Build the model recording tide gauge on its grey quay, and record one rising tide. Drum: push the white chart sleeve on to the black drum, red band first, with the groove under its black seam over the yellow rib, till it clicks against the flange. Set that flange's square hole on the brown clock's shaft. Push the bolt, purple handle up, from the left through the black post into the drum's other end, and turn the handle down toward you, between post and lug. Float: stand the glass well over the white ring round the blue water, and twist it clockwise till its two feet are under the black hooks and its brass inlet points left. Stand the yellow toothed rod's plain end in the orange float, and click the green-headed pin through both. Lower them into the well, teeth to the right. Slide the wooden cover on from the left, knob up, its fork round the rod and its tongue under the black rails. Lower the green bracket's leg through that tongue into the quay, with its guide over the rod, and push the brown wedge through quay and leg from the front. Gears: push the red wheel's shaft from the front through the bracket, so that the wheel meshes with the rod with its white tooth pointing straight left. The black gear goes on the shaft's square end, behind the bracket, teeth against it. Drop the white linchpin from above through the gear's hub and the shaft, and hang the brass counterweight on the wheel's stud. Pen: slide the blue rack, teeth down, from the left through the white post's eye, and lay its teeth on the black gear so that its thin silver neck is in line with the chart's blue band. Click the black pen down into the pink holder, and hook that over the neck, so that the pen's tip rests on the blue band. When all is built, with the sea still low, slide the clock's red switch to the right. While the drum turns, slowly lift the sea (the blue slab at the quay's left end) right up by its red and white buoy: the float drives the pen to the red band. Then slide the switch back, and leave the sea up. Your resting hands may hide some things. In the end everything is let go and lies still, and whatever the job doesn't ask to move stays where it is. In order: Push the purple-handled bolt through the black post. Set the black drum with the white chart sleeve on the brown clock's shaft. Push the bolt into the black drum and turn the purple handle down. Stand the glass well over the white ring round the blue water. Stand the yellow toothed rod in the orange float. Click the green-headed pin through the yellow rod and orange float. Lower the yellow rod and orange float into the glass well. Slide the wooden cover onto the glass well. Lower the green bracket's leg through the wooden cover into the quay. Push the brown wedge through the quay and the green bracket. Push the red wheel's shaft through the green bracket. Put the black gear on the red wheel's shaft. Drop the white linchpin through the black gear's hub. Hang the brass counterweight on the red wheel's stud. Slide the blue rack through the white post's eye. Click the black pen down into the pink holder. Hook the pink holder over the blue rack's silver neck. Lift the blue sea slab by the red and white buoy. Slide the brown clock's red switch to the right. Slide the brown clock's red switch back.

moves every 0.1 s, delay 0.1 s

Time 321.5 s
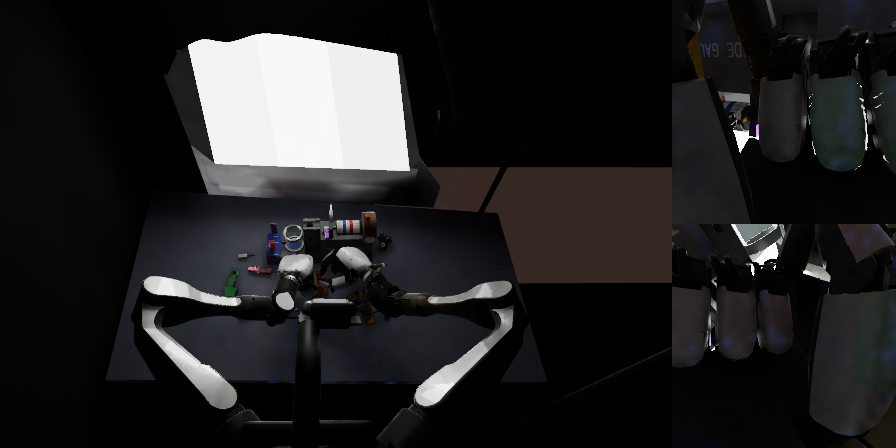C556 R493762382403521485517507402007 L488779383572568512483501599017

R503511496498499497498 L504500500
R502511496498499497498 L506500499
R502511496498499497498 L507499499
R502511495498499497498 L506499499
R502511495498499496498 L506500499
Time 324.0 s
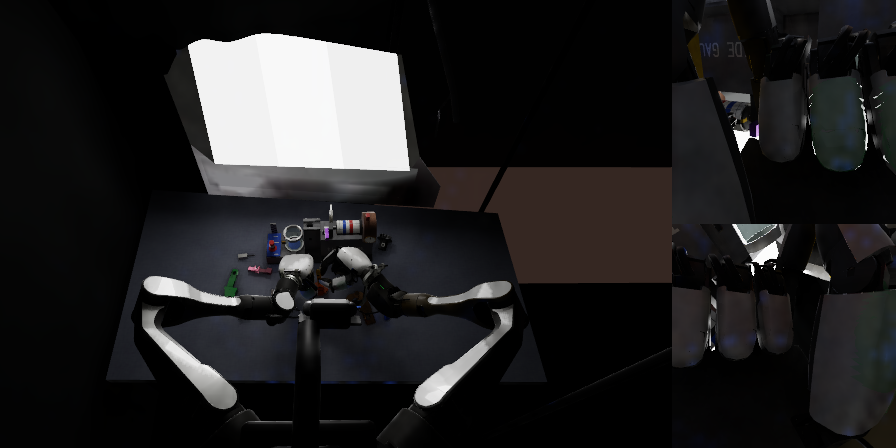C556 R493762382403520485517508402007 L488778383573568512483501599017

R502511495498499496498
R502511495498499496498
R502511495498499496498
R502511496498499496498 L500502500
R502511496498498497498 L500503500
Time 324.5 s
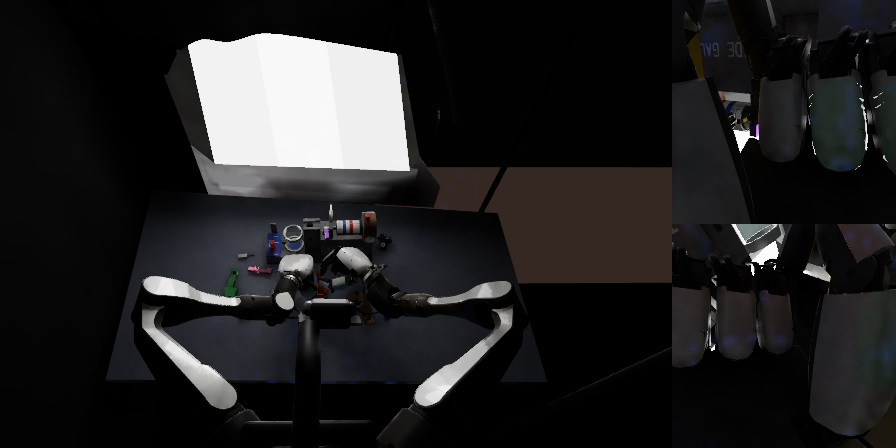C556 R493762382403520485517508402007 L488778383573568512484501599017

R502511495498498497498 L500502500500500500514
R503511496498499496498 L499502501
R502511496498499496498 L499502501500499501496
R502511495498499496498 L498502500499499501492
R502511495498499496498 L498503500
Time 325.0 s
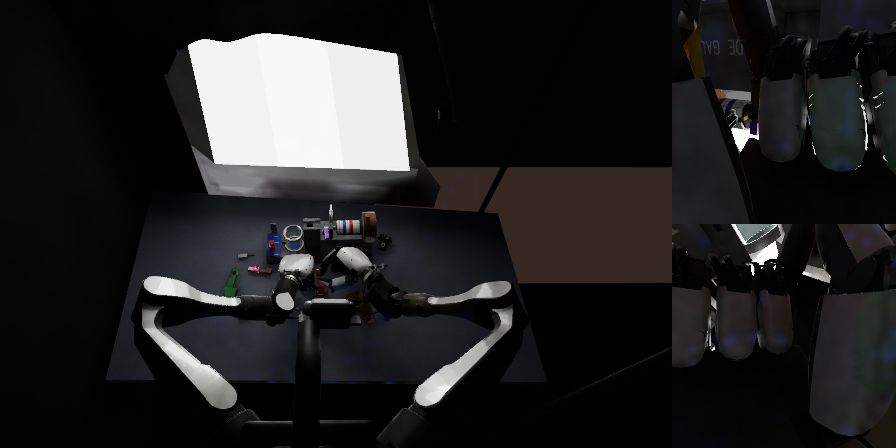C556 R493762382403520485517508402007 L489778383573567512483500599018

R502511495498499496498 L497502501
R502511495498498496498 L498502500
R502511495498498496498 L498502500
R502511496498499496498 L499501500500500500517
R503511496498499496498 L499501500500500500517
